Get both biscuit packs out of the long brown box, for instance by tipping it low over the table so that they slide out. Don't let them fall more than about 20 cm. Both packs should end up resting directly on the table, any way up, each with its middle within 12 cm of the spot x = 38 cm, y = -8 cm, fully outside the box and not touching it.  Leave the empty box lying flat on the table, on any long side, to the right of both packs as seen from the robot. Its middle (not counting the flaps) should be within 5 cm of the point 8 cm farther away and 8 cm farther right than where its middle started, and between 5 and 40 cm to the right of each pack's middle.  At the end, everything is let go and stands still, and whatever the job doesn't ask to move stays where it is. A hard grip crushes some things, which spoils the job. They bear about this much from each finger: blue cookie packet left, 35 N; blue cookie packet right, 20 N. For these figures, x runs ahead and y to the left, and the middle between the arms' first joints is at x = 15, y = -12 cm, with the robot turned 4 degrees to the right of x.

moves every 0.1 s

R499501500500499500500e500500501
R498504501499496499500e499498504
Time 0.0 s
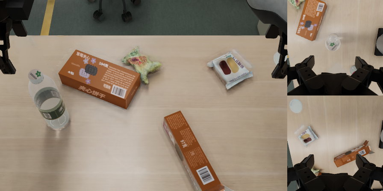C561 R561622338500600501494501400085e555539218 L438625343502600498496498400084e431539226

R495509502498490499500e499496508
R492516503497484498500e498494514
R488524505495478497500e497491522
R485532506493473497500e497488530
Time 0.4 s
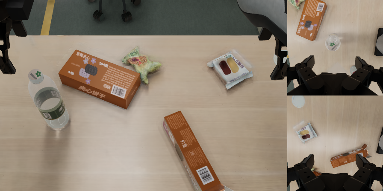C561 R559625338502600500509499400085e555538220 L438625343502600498496498400084e431539226

R482539507492468497500e496486537
R480544506490463498500e496485542
R477548505489460499500e496486545
R475551503488457500500e496487548
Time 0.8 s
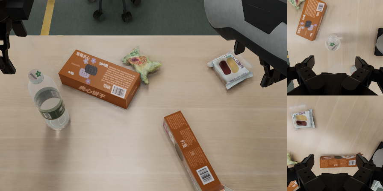C561 R553635339507599493545490411085e553535229 L438625343502600498496498400084e431539226

R473553500488455501500e495488550
R471554497487454503500e495490550
R470555494486453504500e495492551
R469554491486453506500e495494551
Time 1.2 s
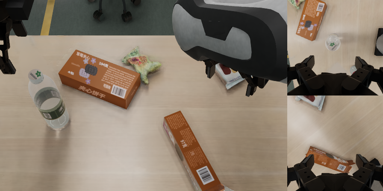C561 R545650338512598485581481444085e552532242 L438625343502600498496498400084e431539226

R469553488486454508500e496496550
R469552485486455509500e496498549
R469550483486457510500e496500547
R469546481486459510500e496501544
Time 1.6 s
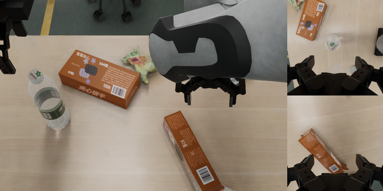C561 R536663334515596478598483490085e550531254 L438625343502600498496498400084e431539226

R470543480487463511500e497503541
R473538480488467511500e498503537
R477533482490471511500e498504533
R480528483491476510500e499504528
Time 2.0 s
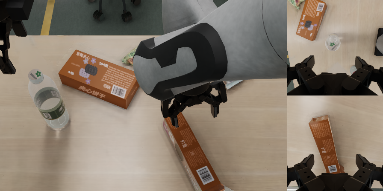C561 R529673328516595472596492526085e549532263 L438625343502600498496498400084e431539226

R483523485493482508500e499503522
R486517488495488506500e499503516
R490512492497493505500e499502511
R493508494498496504500
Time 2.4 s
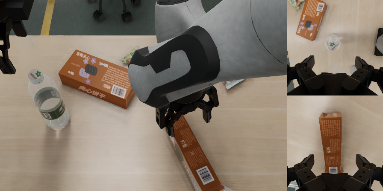C561 R526677326516594470592497538085e549533267 L438625343502600498496498400084e431539226

R495506496498498503500
R496506496498499503500
R496506496
R496505496
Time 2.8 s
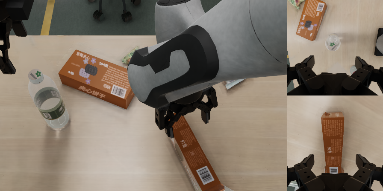C561 R525677325514594469592499540085e549533267 L438625343502600498496498400084e431539226

R497504497
R499503499
hold
hold
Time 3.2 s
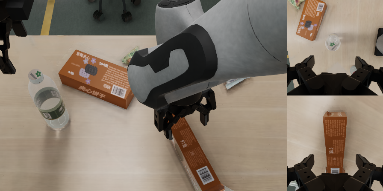C561 R525678325513594469592500540085e549533269 L438625343502600498496498400084e431539226

hold
hold
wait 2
R501513496
R502527492
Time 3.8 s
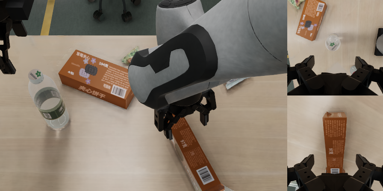C561 R525679325513594469592501540085e549533270 L438625343502600498496498400084e431539226

R504539487
R507547484
R508541487
R508534490500501497500
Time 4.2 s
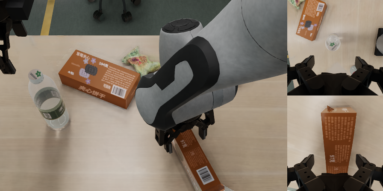C561 R525691320511594469592503540085e550536278 L438625343502600498496498400084e431539226

R507522496500501497500
R507514499501501496500
R507508502501500496500
R507505503502500496500
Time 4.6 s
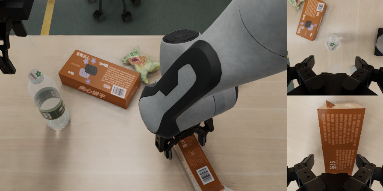C561 R525695318511594468592503540085e551537284 L438625343502600498496498400084e431539226

R507503503502500496460
R507502503502500497460
R507502503501500497460
R507502502501500497460
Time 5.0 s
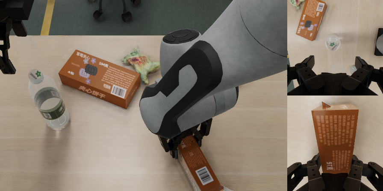C561 R526695319511594468592502539050e551538284 L438625343502600498496498400084e431539226

R505502502501500497460
R504502501501500498460
R503502500500500498460
R502502500500500499460
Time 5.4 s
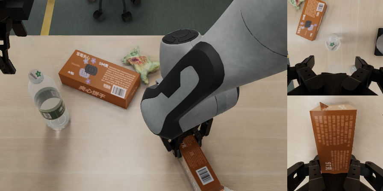C561 R527695319512594469592501539046e551538284 L438625343502600498496498400084e431539226

R502502500
R502502500
R502502500
R502502500
R502489500
R502476500
R502459500
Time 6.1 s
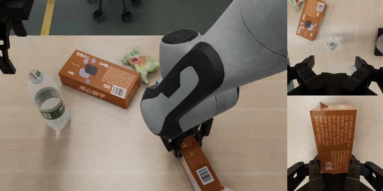C561 R527694319513594468592501539046e551537282 L438625343502600498496498400084e431539226

R501443500
R500448501
R499459501503498500490
R498474497502498500490
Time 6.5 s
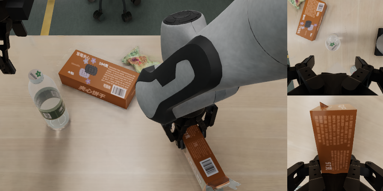C561 R528684321514594469592498538046e549534272 L438625343502600498496498400084e431539226

R497485493
R496490491
R496491491
R497491494
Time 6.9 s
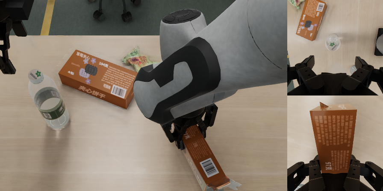C561 R527683320514594468592499539046e549533269 L438625343502600498496498400084e431539226

R498491497
R500493499
R501496500
hold
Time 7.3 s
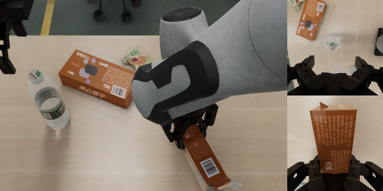C561 R527680319514594469592499539046e548533265 L438625343502600498496498400084e431539226

hold
R499502500
R498502500
R498502501
R498502501
R498502501
R498502501
R498502501
R499502501
R487497506499501501490
R476491511500503501490
R464488517500505501490
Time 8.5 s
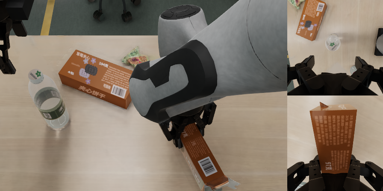C561 R525679320513594470592500539046e548532265 L438625343502600498496498400084e431539226

R456487520500507500490
R458489519499508499490
R457494519499509499490
R456497520499510500490
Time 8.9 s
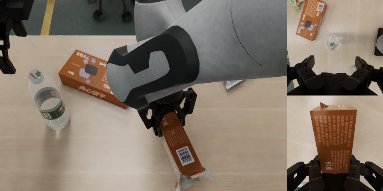C561 R513675325511595471594499534046e547533267 L438625343502600498496498400084e431539226

R457500520499510500490
R456503520500510500490
R454505521501510500490
R457506521502509500490
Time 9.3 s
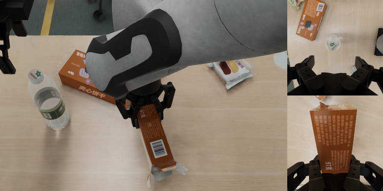C561 R500674330507595471597501526046e546535275 L438625343502600498496498400084e431539226

R457511522505509500490
R460515523507508500490
R465517521508507499490
R471519518509506499490
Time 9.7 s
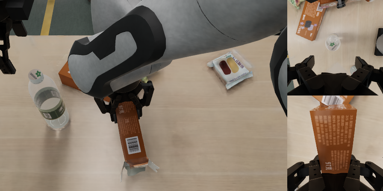C561 R488677334503597475598502519046e544537281 L438625343502600498496498400084e431539226

R477519515510505499490
R483518513510504499490
R492512508515503500490
R499507504519502500490
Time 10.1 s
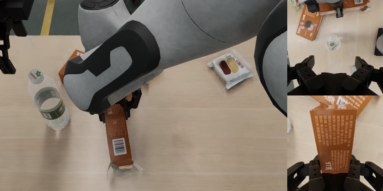C561 R481681336500599485599502516046e543539285 L438625343502600498496498400084e431539226

R504503501517502500490
R509496496517501500490
R511489496519501500490
R512485499519501499490
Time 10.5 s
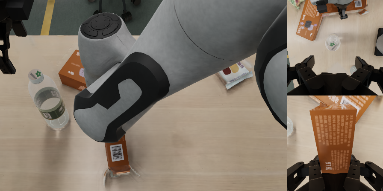C561 R480683334498600498599503516046e542538282 L438625343502600498496498400084e431539226

R513484498516501499490
R511486499512501499490
R510488502508501499490
R509491504506501499490
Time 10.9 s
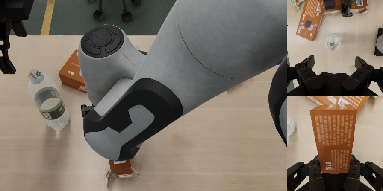C561 R481680333498600506599501516046e542536277 L438625343502600498496498400084e431539226

R508493505505502499490
R507494504505502499490
R506494504505501499490
R505495502504501499490
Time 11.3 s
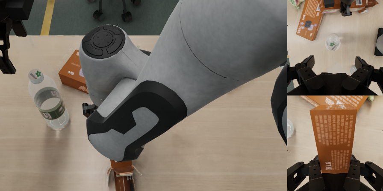C561 R482680334498600509599501515046e543536276 L438625343502600498496498400084e431539226

R504496501
R503497500
hold
hold
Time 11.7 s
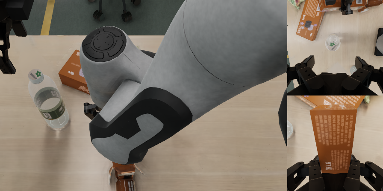C561 R483678334499599511599500515046e543535273 L438625343502600498496498400084e431539226

hold
R499502500
R499502500
R499502500
R498502500
R498502500
R498502500
R498502500
R498502507
R497502514
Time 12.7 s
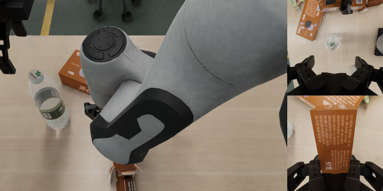C561 R483678334499599512599499515046e543535273 L438625343502600498496498400084e431539226

R495501521
R493500526
R492499529
R492498529
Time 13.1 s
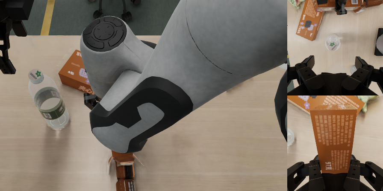C561 R482677340498599513599500513046e543536275 L438625343502600498496498400084e431539226

R493496532497499499490
R493493535497498499490
R494487537496497499490
R494482537495497499490
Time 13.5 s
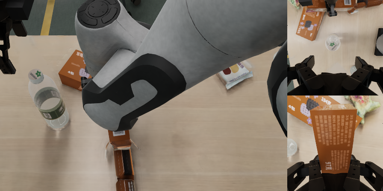C561 R481673349500599513599499513046e543536278 L438625343502600498496498400084e431539226

R505477527491497500490
R514473516487497500490
R526479502486496500490
R535484491486496500490
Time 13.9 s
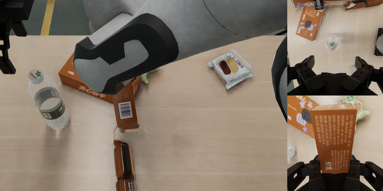C561 R487667356502600504599498515046e545536278 L438625343502600498496498400084e431539226

R541487483487496500490
R530489482490496501490
R531493479492496501490
R534496476491496501490
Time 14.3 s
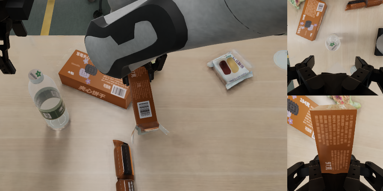C561 R497666353503600495598498517046e547535275 L438625343502600498496498400084e431539226

R541498474490496501490
R534497478492497501490
R535499479492497501490
R535500477492497502490
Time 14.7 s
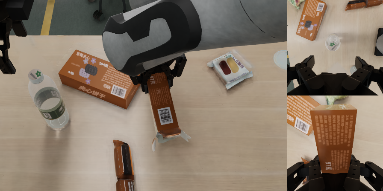C561 R509668349506599488598497519046e548534272 L438625343502600498496498400084e431539226

R539502475491496502490
R531501479493497502490
R532503479493497502490
R532504478493497502490
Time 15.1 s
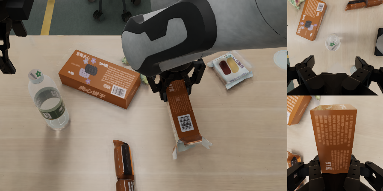C561 R518670345508598482598496521046e550534271 L438625343502600498496498400084e431539226

R537507476492497502490
R530504480494497502490
R531507481494497502490
R532510481494496502490
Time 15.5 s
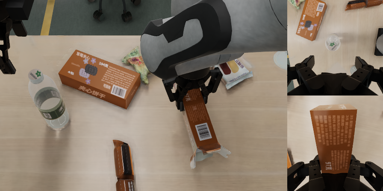C561 R529674340508597476598498522046e551533271 L438625343502600498496498400084e431539226

R537514480493496501490
R530512484495496501490
R528519488495496501490
R525526492496496501490
